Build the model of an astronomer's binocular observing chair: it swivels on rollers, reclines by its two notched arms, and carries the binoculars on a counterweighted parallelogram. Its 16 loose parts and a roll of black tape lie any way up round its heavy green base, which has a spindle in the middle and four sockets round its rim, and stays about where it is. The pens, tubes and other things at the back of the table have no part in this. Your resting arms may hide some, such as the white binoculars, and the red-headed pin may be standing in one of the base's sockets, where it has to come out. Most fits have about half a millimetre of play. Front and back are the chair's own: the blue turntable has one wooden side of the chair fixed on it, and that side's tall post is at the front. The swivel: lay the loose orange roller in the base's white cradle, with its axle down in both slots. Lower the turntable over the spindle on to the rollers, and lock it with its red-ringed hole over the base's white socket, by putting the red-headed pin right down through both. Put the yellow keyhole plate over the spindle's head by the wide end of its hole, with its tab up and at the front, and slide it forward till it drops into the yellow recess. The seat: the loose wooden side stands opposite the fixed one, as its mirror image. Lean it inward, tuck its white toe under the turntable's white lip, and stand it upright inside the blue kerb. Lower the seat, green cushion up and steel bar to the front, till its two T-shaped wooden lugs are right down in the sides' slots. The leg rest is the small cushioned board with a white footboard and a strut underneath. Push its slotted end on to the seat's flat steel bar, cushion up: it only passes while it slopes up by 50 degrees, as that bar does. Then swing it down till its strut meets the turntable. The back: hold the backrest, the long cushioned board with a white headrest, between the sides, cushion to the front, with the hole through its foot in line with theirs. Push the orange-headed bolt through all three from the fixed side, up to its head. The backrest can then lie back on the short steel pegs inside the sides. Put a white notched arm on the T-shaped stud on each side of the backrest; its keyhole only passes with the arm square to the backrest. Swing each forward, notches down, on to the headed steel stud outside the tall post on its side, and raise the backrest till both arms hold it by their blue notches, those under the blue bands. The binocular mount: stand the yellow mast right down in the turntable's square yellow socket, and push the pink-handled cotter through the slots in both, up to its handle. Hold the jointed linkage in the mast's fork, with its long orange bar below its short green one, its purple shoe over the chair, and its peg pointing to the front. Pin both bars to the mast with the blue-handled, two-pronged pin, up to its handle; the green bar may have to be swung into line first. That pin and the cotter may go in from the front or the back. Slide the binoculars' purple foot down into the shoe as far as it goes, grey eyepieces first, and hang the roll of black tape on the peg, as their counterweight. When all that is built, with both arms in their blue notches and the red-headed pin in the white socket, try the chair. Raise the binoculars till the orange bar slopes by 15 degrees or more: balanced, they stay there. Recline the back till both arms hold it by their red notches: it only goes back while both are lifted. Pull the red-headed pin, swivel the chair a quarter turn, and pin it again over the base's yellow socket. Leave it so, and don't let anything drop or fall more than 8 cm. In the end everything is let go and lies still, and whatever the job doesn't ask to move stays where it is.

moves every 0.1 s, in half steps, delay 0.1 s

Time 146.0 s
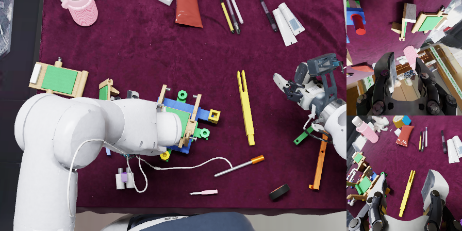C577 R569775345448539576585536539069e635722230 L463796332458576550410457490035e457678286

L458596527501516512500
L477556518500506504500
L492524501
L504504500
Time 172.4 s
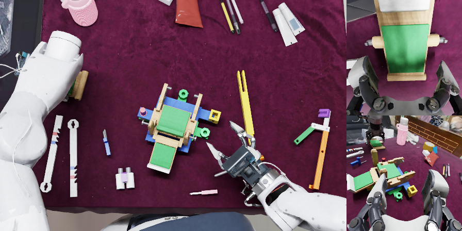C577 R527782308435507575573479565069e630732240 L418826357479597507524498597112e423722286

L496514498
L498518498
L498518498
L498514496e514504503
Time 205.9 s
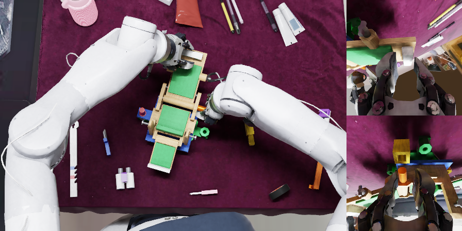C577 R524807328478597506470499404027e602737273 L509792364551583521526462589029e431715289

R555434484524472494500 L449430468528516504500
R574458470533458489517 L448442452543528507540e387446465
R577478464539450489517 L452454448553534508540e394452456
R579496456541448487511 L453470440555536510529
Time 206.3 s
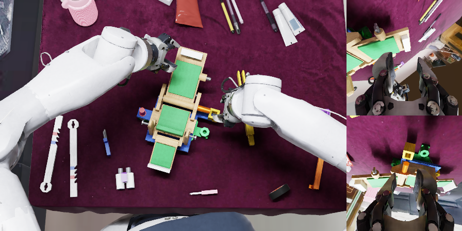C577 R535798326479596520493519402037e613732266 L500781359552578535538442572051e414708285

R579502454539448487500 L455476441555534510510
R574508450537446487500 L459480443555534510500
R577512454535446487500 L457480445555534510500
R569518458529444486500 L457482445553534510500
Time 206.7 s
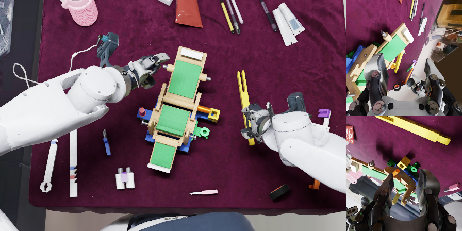C577 R552796319474586543538550422043e629728245 L490775348559561553558423525070e395703273

R566520467525444482500 L456482447553532510500
R551524482514442479500 L456482447553532510500
R540528495508440475500 L456484449553532508500
R522530520498442470500 L458486455549528506500
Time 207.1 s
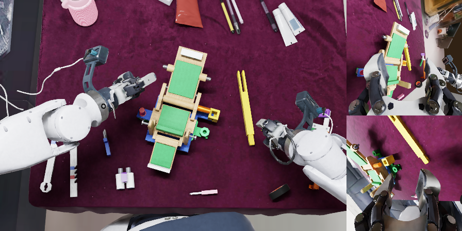C577 R560800314468584543569552450043e634724234 L483771339568545558564425483070e386702263

R505532534487446467500 L461490459543524507500
R484530549481448463500 L476498474522512504500
R481532558477452460500 L489504491
R473534562477452460500
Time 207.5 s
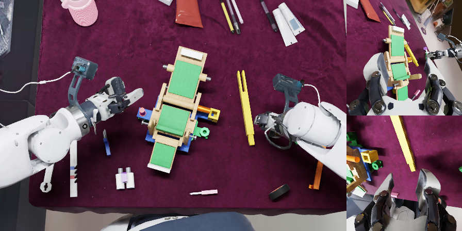C577 R559807320476595521594528480043e627724251 L477769333574533558563435457070e381702255

R477536562477452460500e386484634
R486550549481462465500e394502599
R489562539486474475500
R499544518493488487500
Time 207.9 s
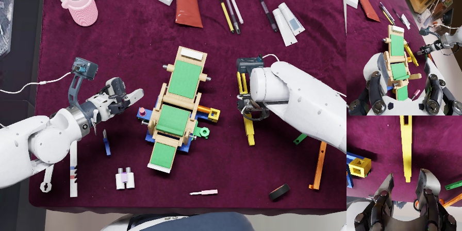C577 R553817331498600501599502511043e607723275 L477769333574533558563435457070e381702255

R504518506498498494500
R506502502
R504502500
hold
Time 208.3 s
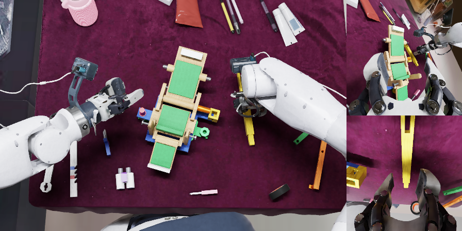C577 R554819331500600500599500512043e602725278 L477769333574533558563435457070e381702255

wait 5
R502518500
R502532500
R502528496
R500524496
R498524500
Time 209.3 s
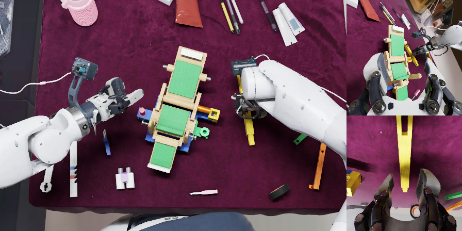C577 R555824332501600500599499512043e601727278 L477769333574533558563435457070e381702255

R498526498
R498520498
R500514498
R498512498
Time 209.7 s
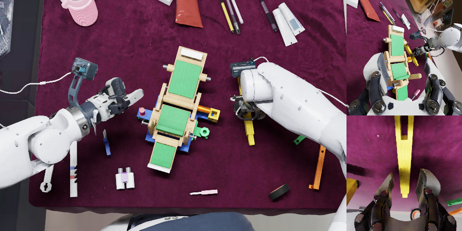C577 R554828331501600500599499512043e600729278 L477769333574533558563435457070e381702255

R498514498
R498516498
R498512498
R498510498
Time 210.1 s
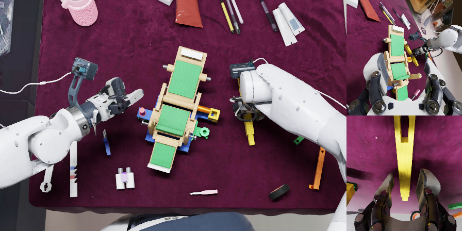C577 R554830331501600500599499512043e599730278 L477769333574533558563435457070e381702255

R498506500500500500460
R498504500500500500460
R498502500500498502469
R498500498500498502480
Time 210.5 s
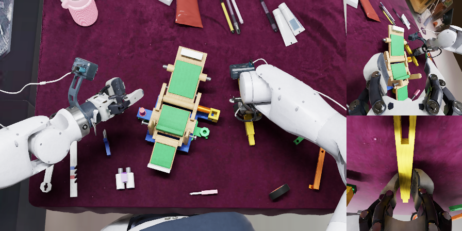C577 R554831332501600500599499512021e599730278 L477769333574533558563435457070e381702255

R498500498500500500480
R500500498500500500480
hold
hold
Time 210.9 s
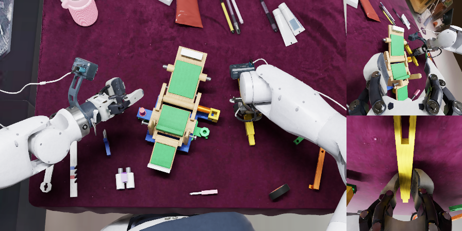C577 R554831332500600500599500512021e599730278 L477769333574533558563435457070e381702255

hold
hold
R498472500502498502490
R496446500504498504490
R486430505521486516490
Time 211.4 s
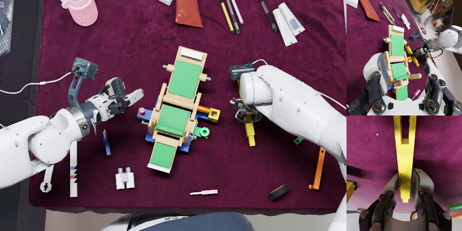C577 R554828331500600501599500513021e602729277 L477769333574533558563435457070e381702255

R474430504534476529490
R467436495541470537490
R463438495545466538490
R465444491545466540490
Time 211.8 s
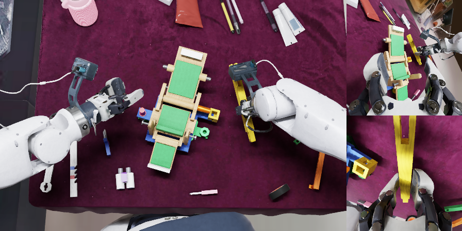C577 R549815332477594523593515532021e616725266 L477769333574533558563435457070e381702255

R467448491543468541490e556514419
R469450490543468539490e542518426
R467450491545468538490
R469454490543468539490
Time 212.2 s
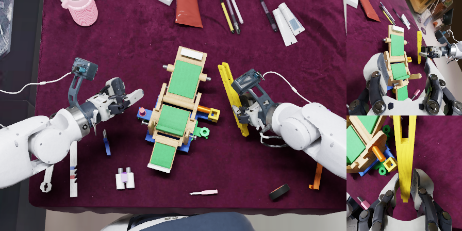C577 R540802330440568543573523564021e627728251 L477769333574533558563435457070e381702255

R471456492543468539490
R475460494543470537490
R475464494541470537490
R473464494541468537490
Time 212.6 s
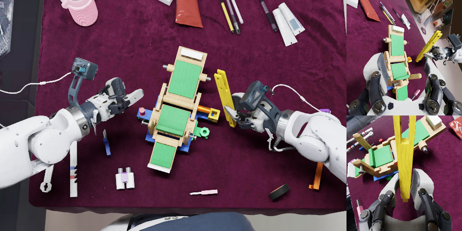C577 R533792328415532542548516586021e627731248 L477769333574533558563435457070e381702255

R472466496543468537490
R474486504535476531490
R477510508526482524490
R487514507513490511490e469538519
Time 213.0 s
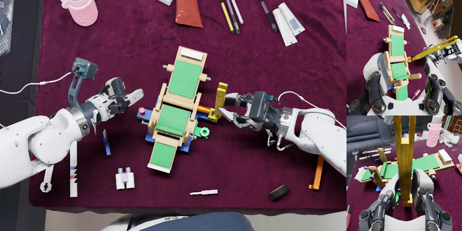C577 R528787327404504529529502596021e622737253 L477769333574533558563435457070e381702255

R498508506e490518503
R503498508
R502498506
R502498504
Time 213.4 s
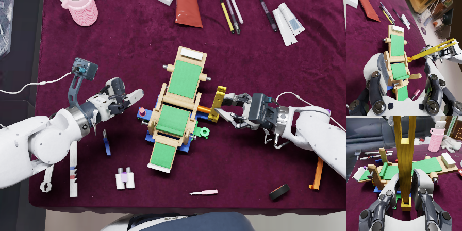C577 R527789327404500527527500596021e619741255 L477769333574533558563435457070e381702255

R500496502
R500498502
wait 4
R502500502502504500490
R504500502502506500490
R504502498
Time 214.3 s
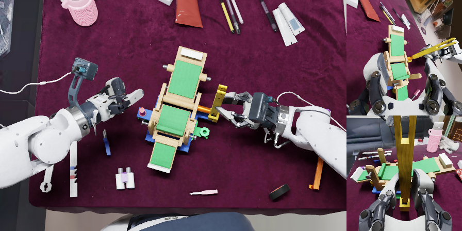C577 R527788328404500529529498596021e619741255 L477769333574533558563435457070e381702255

R502504498
R500506498
R500508500
R500510500
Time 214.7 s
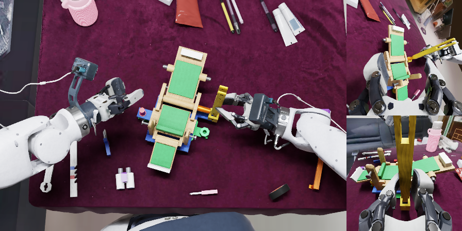C577 R527789328404500529529499596021e619741254 L477769333574533558563435457070e381702255

R500512498
R500514498
R500518498
R500520498
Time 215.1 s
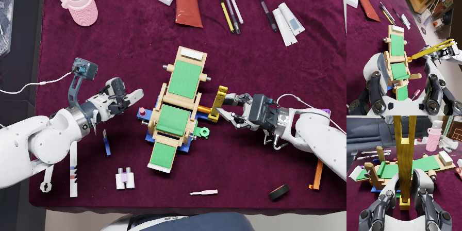C577 R527790328404499529529499596021e619742255 L477769333574533558563435457070e381702255

R500524498
R500528496
R502534496
R502538494498500494490
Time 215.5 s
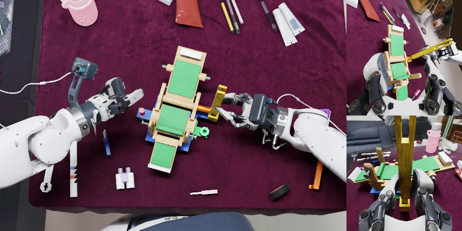C577 R527791328404497529529498596021e617743256 L477769333574533558563435457070e381702255

R504542494497500492490
R501536490498500494490
R500500500500500500490
hold
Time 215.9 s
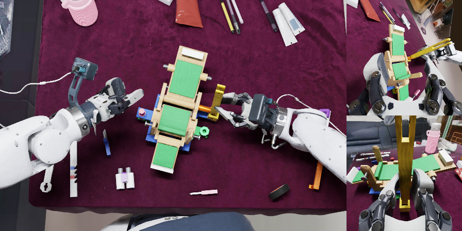C577 R527792329405496529530498596021e616744256 L477769333574533558563435457070e381702255

hold
hold
hold
hold
hold
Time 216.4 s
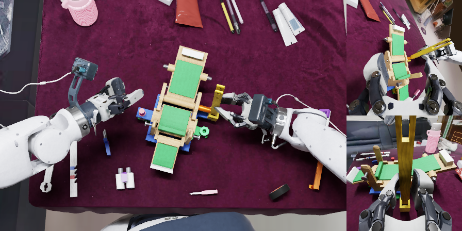C577 R527792329404496529529498596021e616744256 L477769333574533558563435457070e381702255

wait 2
R502498500500500502490
R502494498
R502492498500498504490
R500490498
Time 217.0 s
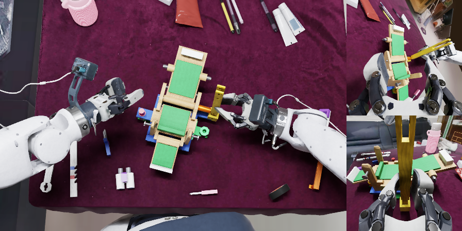C577 R527791328404495529529499596021e617744256 L477769333574533558563435457070e381702255

R502494500
R502490500502498502490
R502490500
R500494502
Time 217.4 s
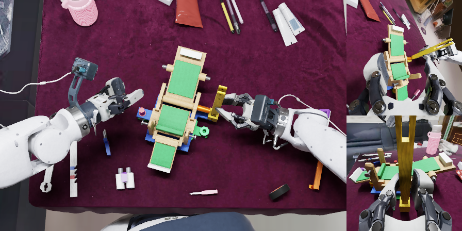C577 R528790328404494528528498596021e617744256 L477769333574533558563435457070e381702255

R498496500
R498496500
R498496500
R498496500
R498496500
R498496500
R498496500
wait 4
R498500498
R498500496500502500490
R500502498
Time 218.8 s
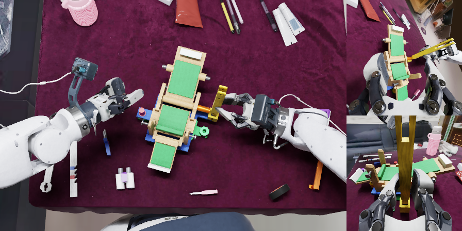C577 R527789328404493528528498596021e617744256 L477769333574533558563435457070e381702255

R502504500
R504506500
R504506500
R502508500
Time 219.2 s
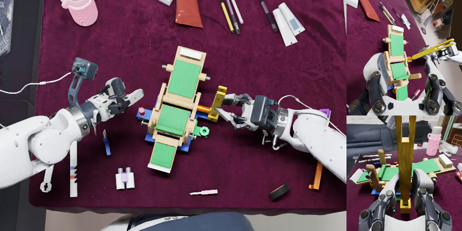C577 R527790327404493528528498596021e617744256 L477769333574533558563435457070e381702255

R502508502
R502508500
R502510500
R502512500
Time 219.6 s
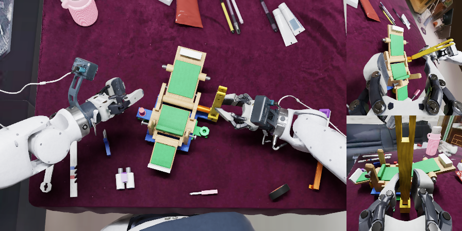C577 R527790328404493528528498596021e617744256 L477769333574533558563435457070e381702255

R500512500
R500510498
R500508498
R500508498
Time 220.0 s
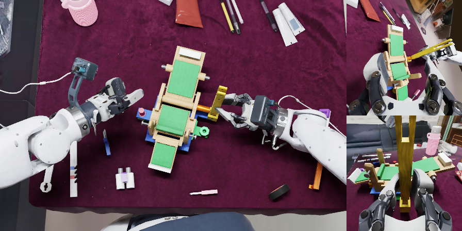C577 R527791328404493529529498596021e616745256 L477769333574533558563435457070e381702255

R500508496
R500508496
R500500500
hold
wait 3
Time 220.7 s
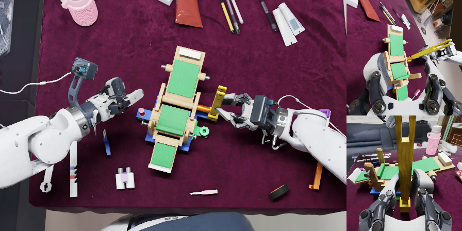C577 R527791328404493528529498596021e616744256 L477769333574533558563435457070e381702255

R502500498
R502502496
R504502498
R502504500
R502506500
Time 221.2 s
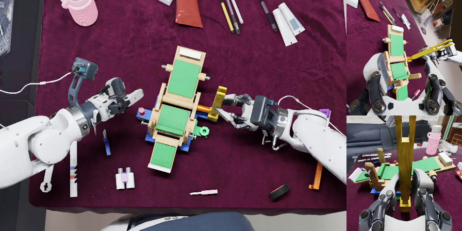C577 R527791328404493528529498596021e616744256 L477769333574533558563435457070e381702255

R502506500
R500508498
R500510498
R500512500
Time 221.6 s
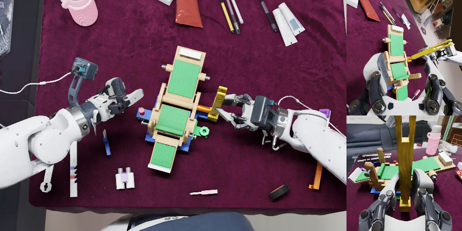C577 R527792328404493528529498596021e616745256 L477769333574533558563435457070e381702255

R500512500
R500514500
R502516500
R502512500
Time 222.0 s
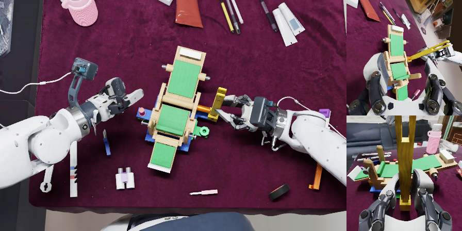C577 R527794328404493528529498596021e615746257 L477769333574533558563435457070e381702255

R500512500
R500516500
R500514500
R500512500
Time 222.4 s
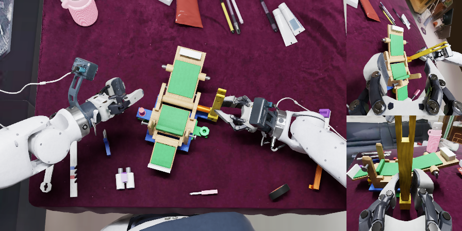C577 R527796328404493528529498596021e614747257 L477769333574533558563435457070e381702255

R500514500
R500512500
R502508500
R502506500
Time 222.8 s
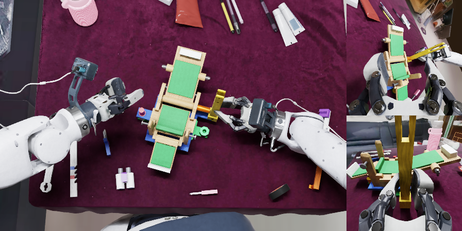C577 R527797328404494528529498596021e613748257 L477769333574533558563435457070e381702255

R500506500
R500504500
hold
R500504500
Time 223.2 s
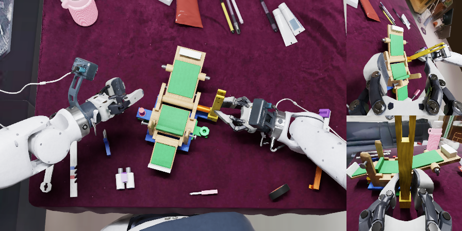C577 R527798328404493529529498596021e613748258 L477769333574533558563435457070e381702255

R500504500
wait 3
R500504498500500500514
R500502498500500500512
R500502498500500500510
R500494502
R500494502
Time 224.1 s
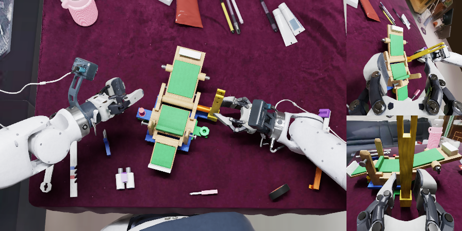C577 R527799328404494528529498596031e613748257 L477769333574533558563435457070e381702255

R500496502
R500496502
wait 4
R529500492
R557502483
R571518454497496484500
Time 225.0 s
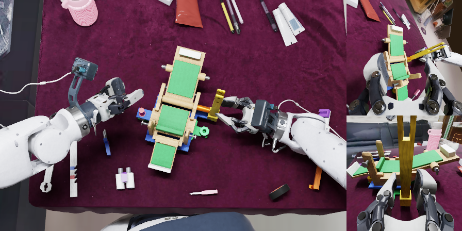C577 R530797327404492528529498596031e614747256 L477769333574533558563435457070e381702255

R564530429496490470500
R540532400494482454500
R515536384493478442500
R496530374493476440500
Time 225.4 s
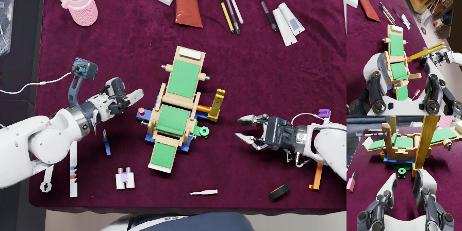C577 R541805312404519520520495598031e625738247 L477769333574533558563435457070e381702255

R492530372493474440500e539456435
R488530373491474441500e526470446
R486530379493476440500
R472536400494480454500
